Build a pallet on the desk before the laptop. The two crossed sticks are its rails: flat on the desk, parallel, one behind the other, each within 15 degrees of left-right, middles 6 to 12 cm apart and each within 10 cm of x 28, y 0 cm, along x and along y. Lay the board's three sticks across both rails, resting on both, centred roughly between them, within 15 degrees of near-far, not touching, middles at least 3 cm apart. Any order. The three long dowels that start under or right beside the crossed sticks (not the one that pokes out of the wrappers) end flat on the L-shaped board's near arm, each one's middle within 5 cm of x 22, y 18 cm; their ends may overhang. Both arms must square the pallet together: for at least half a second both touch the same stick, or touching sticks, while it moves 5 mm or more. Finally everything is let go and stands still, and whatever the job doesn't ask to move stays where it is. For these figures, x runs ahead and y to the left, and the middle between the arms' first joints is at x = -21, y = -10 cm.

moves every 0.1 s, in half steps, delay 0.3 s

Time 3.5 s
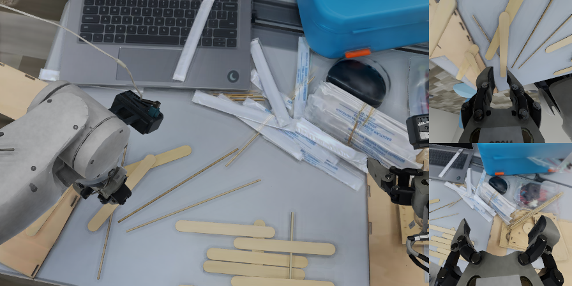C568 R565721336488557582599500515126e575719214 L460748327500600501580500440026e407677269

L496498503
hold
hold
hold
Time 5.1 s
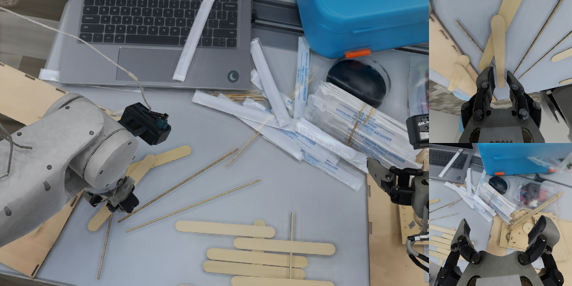C568 R565721336488557582599500515126e575719214 L462757327501600500579499438025e408673272

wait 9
L498504498
L498504498
L498504498
L498504498e501490506
L498504498e501490506
L498504498
L498504498
L498504498
L498504498
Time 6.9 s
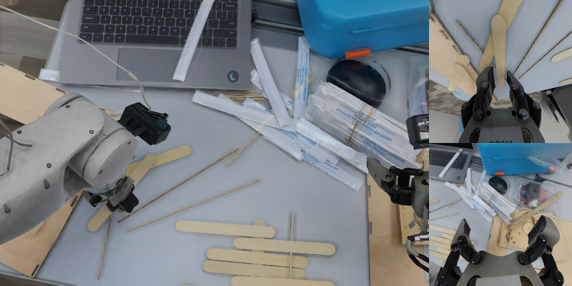C568 R565721336488557582599500515126e575719214 L462757327501600500579499438025e408672273

L498504498
L498504498
L498504498
L498504498
L498504498
L498504498
L498504498498500502494
L498504498498500502494
L499504496500500502488
L499504496500500500489
L499504496498500500491
L498504498498500500492
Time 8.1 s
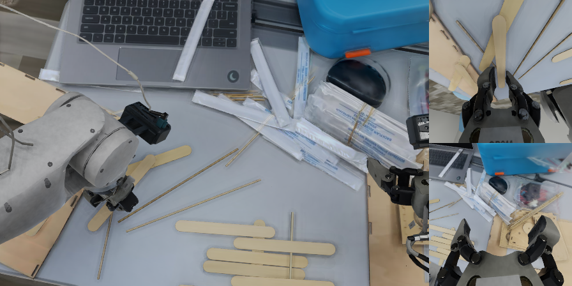C568 R565721336488557582599500515126e575719214 L461757327501600500579499439019e408672273

L498504498500500500495
L498504498500500502495
L498496498500500502504
L497488496
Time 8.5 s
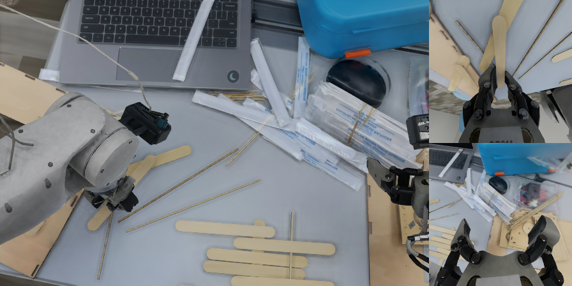C568 R565721336488557582599500515126e575719214 L462757327501600500579499439015e408672273

L500472498
L504458501e488466512
L505468505e492470512
L499486506
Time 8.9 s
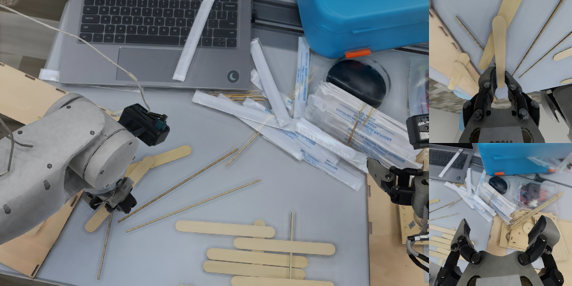C568 R565721336488557582599500515126e575719214 L461756326500600499579500439015e407671273

hold
L504496501
L505496503
L505496503
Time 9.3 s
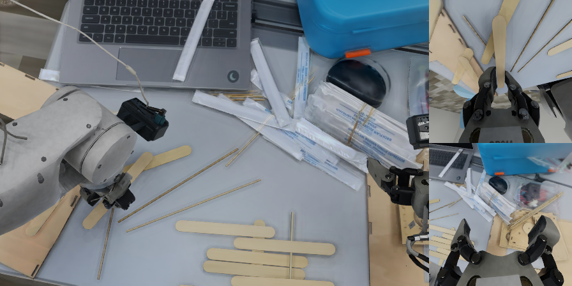C568 R565721336488557582599500515126e575719214 L461752327500600499579500439015e406668274

L504496501
L502498502
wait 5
L510494512500512500500
L519488525500526500500
L530488539500538500500
L532494549500544500500e550474541
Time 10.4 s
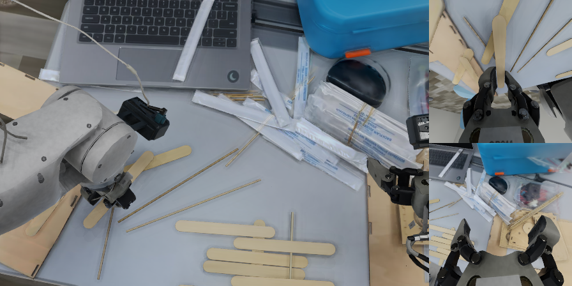C568 R565721336488557582599500515126e575719214 L461751327500600500578500437015e407667275

L534496553500548502500e557472544
L531496555501548504500
L535500555500546502500
L535504555500546502500
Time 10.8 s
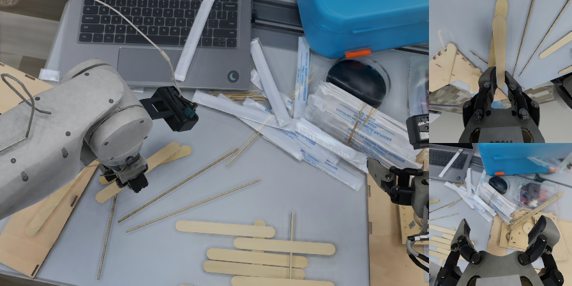C568 R565721336488557582599500515126e575719214 L468749335501600499557498418015e414665281

L532508553500548502500
L532512553500546500500
L524516542500534502500
L514520530500524502500
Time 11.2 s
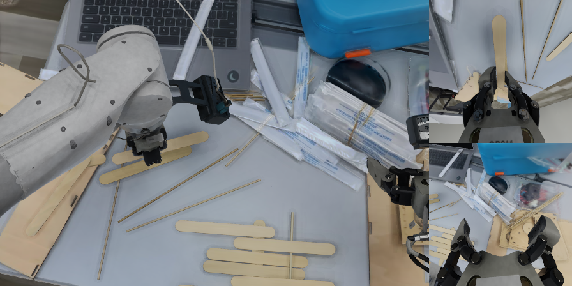C568 R565721336488557582599500515126e575719214 L476749345501600499524499403015e428662287

L505524513500510502500
L497526505
L496524499
L497520494e513496502
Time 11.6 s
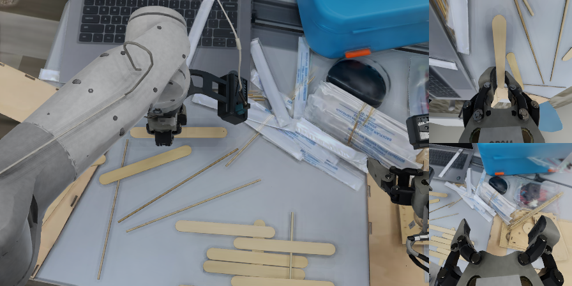C568 R565721336488557582599500515126e575719214 L481752353501600499500499400015e443663289

L497512496500500500514e507494503
L490504502501502504509
L496500501500502502506
hold
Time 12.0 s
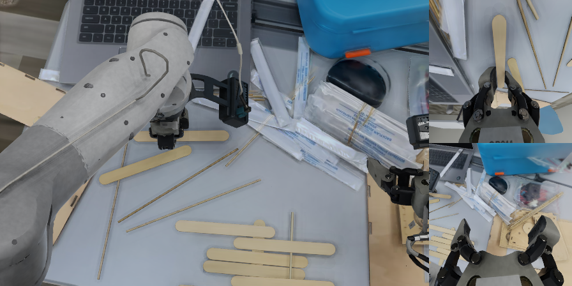C568 R565721336488557582599500515126e575719214 L482756353501600499501499400017e446663289

hold
hold
hold
hold
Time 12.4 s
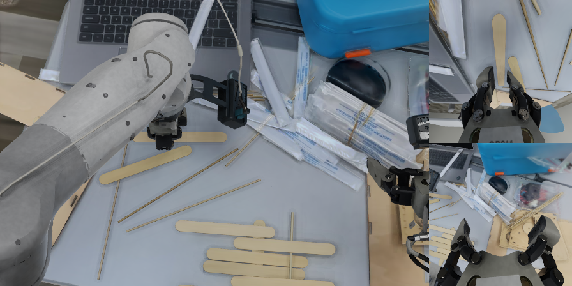C568 R565721336488557582599500515126e575719214 L481756353500600499500499400025e446663289

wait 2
L498488500
L498474500
L508464480500490500500
L519462458500482498500
L531474429500476498494
L537484414500470498494
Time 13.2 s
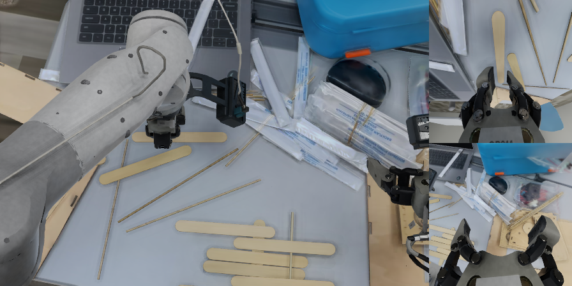C568 R565721336488557582599500515126e575719214 L481754352499600499502499400025e443661289

L543496402498470498490
L539504401498470498493
L532508421498478498500
L523508439498484498500e489496498
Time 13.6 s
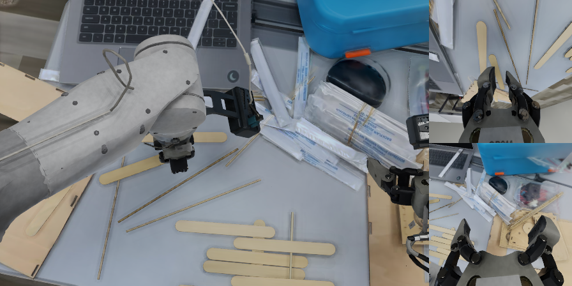C568 R565721336488557582599500515126e575719214 L486749339500600500523500403019e431660289

L512504467498490500500e496490503
L500502490
hold
hold
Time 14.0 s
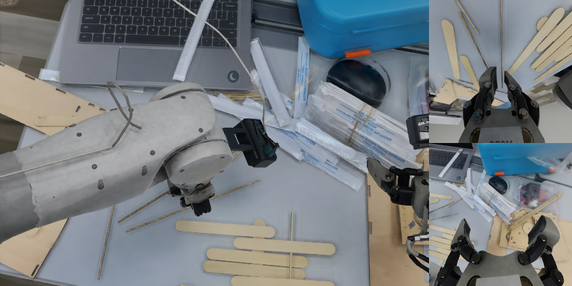C568 R565721336488557582599500515126e575719214 L491750325500600499538499408014e427661287

hold
L502518500500502500500
L500536502
L500536498
L497528496
L502516498
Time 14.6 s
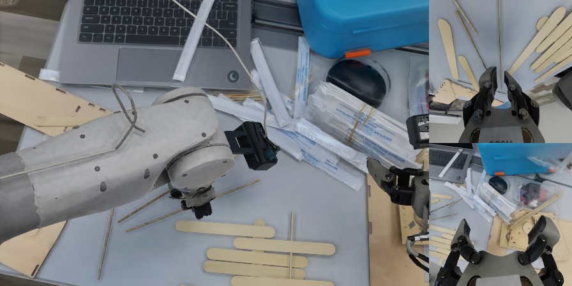C568 R565721336488557582599500515126e575719214 L492752326500600500538500408014e428661287

L500512498
L502506500500502498495
L500504498500502498495e501492504
L500504498500500500493e501492504
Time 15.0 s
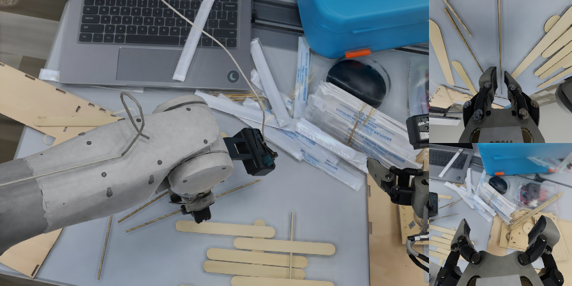C568 R565721336488557582599500515126e575719214 L491756325500600499538500408014e429663287

L496502499500500502495
L498502498500500500495
hold
hold
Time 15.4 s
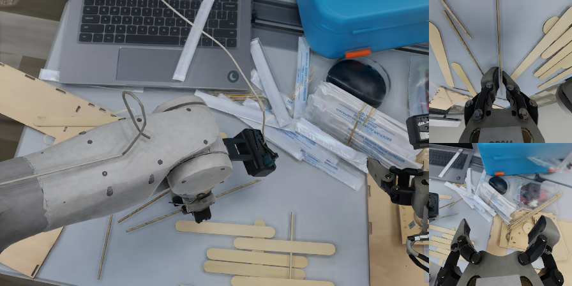C568 R565721336488557582599500515126e575719214 L492757325501600499538499407003e429662287

hold
L500494500500500500504
L500486500
L500472500
L503460504
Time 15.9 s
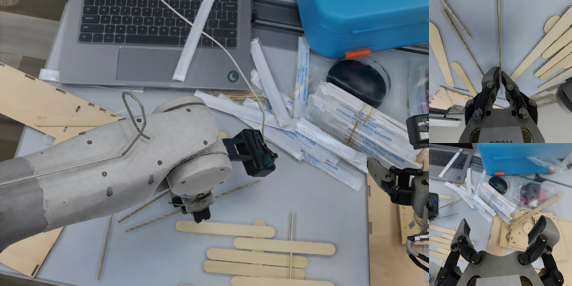C568 R565721336488557582599500515126e575719214 L491757325501600499537499407002e429662287

L503470506
L503486504
hold
hold
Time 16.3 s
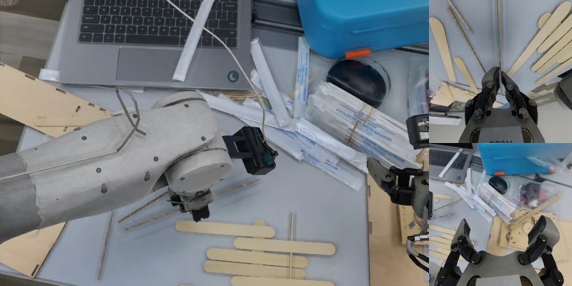C568 R565721336488557582599500515126e575719214 L491752325500600499537499407002e428660288

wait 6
L534490496500516500500
L568482491500534500500
L582500491500538500500
L568526493500532502500
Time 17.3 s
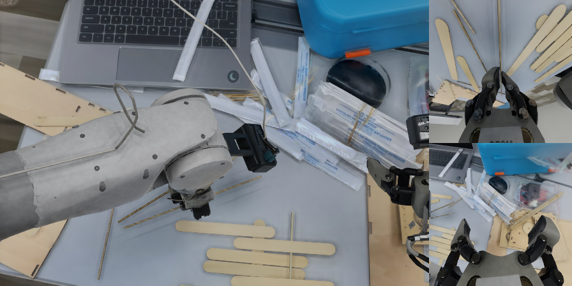C568 R565721336488557582599500515126e575719214 L493751325500600499534499406002e430660288

L536536495500516502500
L511532494
L496524499
L500520498
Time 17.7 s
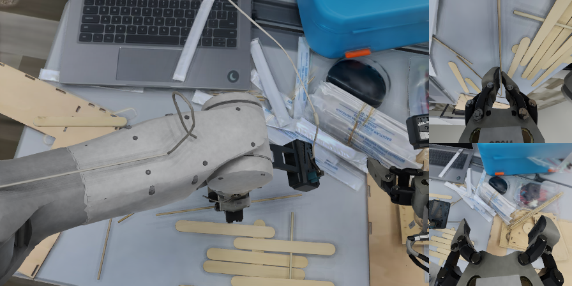C568 R565721336488557582599500515126e575719214 L506752323500600499514499401002e439660290

L502512498500502500514
L502506498500502500512
L502502498500502498509
L502502498
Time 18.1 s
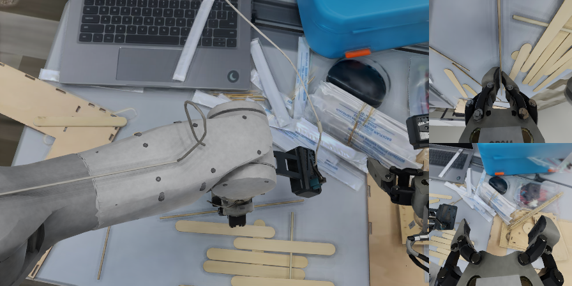C568 R565721336488557582599500515126e575719214 L506756323500600500514500401003e442662289

hold
hold
hold
hold
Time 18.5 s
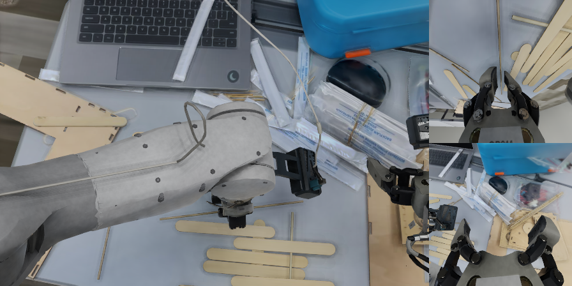C568 R565721336488557582599500515126e575719214 L506756323500600499513499401013e441662289

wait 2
L500488500
L500476500
L478462514500484500500
L454456527500468500500
L425470543502452502500
L411486547502444500500
L421500537500454500500
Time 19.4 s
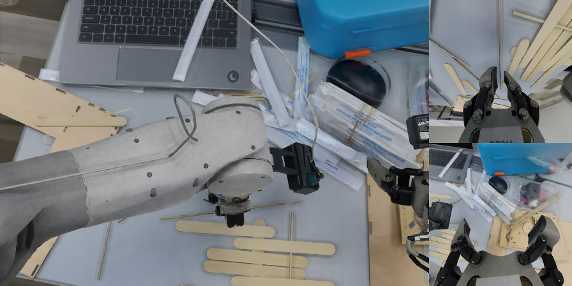C568 R565721336488557582599500515126e575719214 L503752324500600499520499402013e438660289

L440506527498464500500
L474506511498482500500e490492500
L489502506500494500500e496490503
L499498504
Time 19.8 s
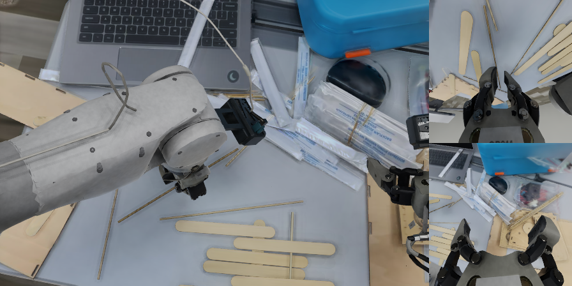C568 R565721336488557582599500515126e575719214 L488750332500600500551500414013e428659288

L502496502
hold
hold
hold
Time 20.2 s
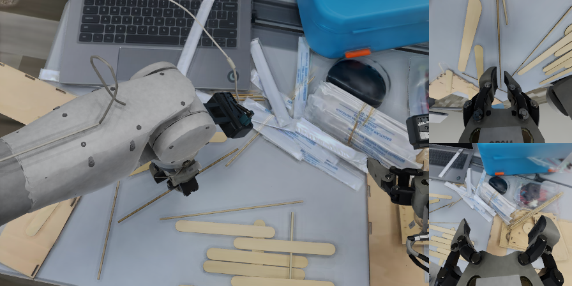C568 R565721336488557582599500515126e575719214 L485750333500600499555499417013e427658288

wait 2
L500518502
L498536502
L498538498
L497528496
L500516498
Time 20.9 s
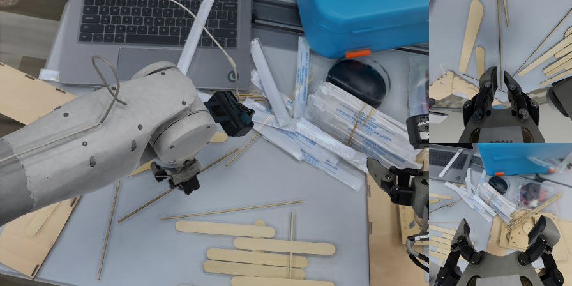C568 R565721336488557582599500515126e575719214 L486752334501600500555499417013e428659288

L500512498
L500508500500502500495
L500504500500502500495
L500502498500500500494
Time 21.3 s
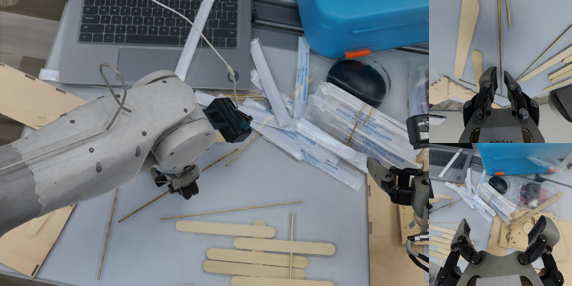C568 R565721336488557582599500515126e575719214 L485757333500600499555499417013e429661288

L502502498500500500495
hold
hold
hold
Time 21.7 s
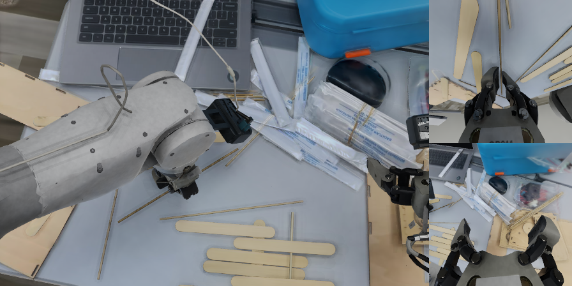C568 R565721336488557582599500515126e575719214 L485757333501600499555499416003e429661288

hold
L500494500
L500488500
L500472500
L499458504
L499468506
L499486504
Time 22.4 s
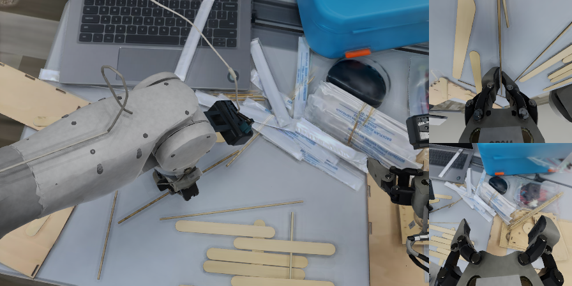C568 R565721336488557582599500515126e575719214 L485756333500600499555499416002e429661288

L498496502
L498496502
L498496502
hold
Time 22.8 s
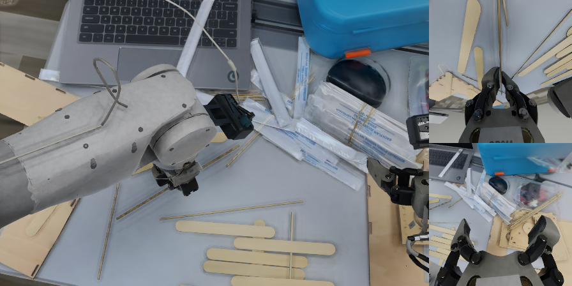C568 R565721336488557582599500515126e575719214 L485752333501600499555499416002e428659288

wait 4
L525492491500514500500
L547484481500530500500
L582488468500548500500
L595498462500558500500
L581512466500548500500
L557520477500534500500
L524526489500516502500
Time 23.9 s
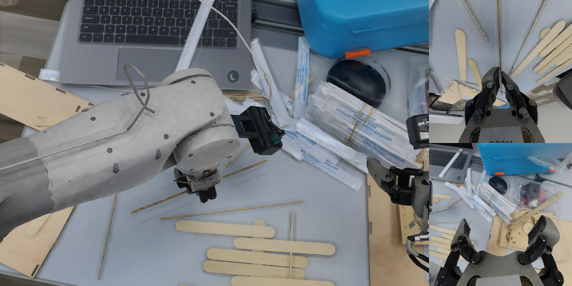C568 R565721336488557582599500515126e575719214 L496749329500600499533499406002e433658290

L509530494
L500526498
L499520496
L501510496500502500512
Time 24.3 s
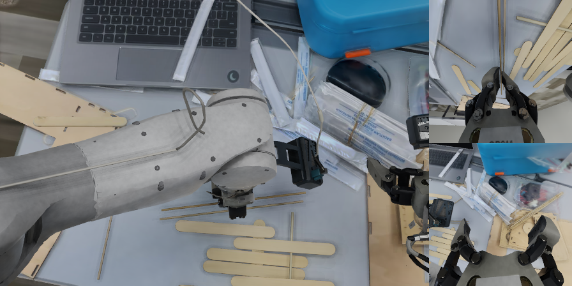C568 R565721336488557582599500515126e575719214 L506752325500600499514499401002e442659290

L502506498500502500512
L504502497500502498509
L504502497
L502502498
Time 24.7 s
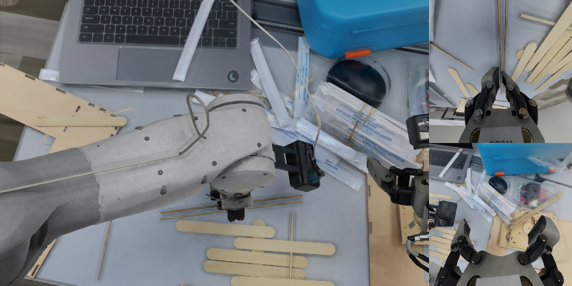C568 R565721336488557582599500515126e575719214 L505755325500600500514500401007e443660290

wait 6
L500488500
L500474500
L474466513500494500500
L448466528502488500500
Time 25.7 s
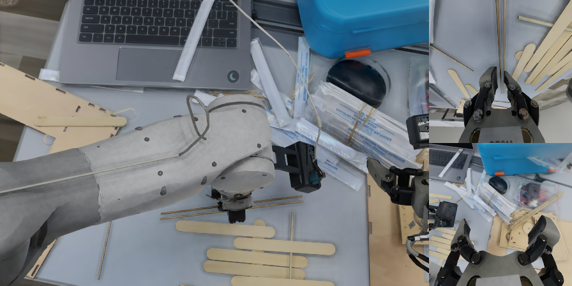C568 R565721336488557582599500515126e575719214 L506755325500600499513499401012e442660290

L415476544502482502510
L402484551500480500510
L392494553500478500509
L392500555500476500505
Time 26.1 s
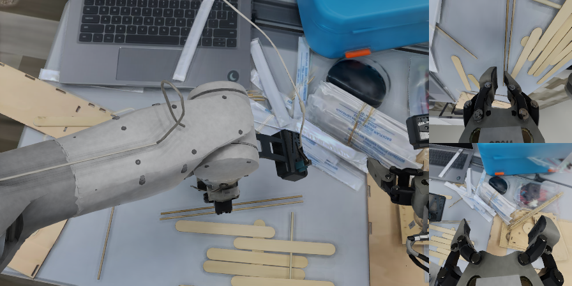C568 R565721336488557582599500515126e575719214 L499750328500600499518499402014e436657290

L414502542500480500500
L435504534500486500500
L470504516500494500500
L489502506
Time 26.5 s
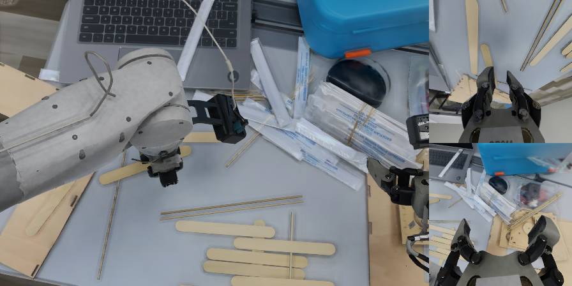C568 R565721336488557582599500515126e575719214 L478750338500600499532499405024e426655289

hold
hold
L500518500
L500536500500498500500
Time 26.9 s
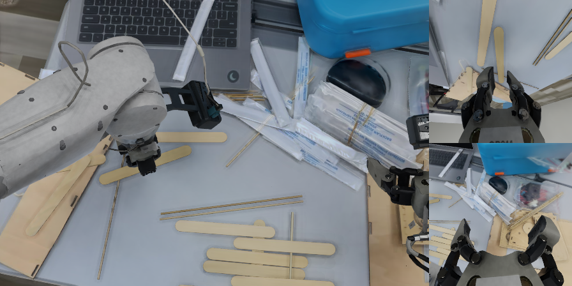C568 R565721336488557582599500515126e575719214 L472750341500600499536499407025e424656288

L498536498
L498526498
L500514500
L500510500
L500504500500500500494
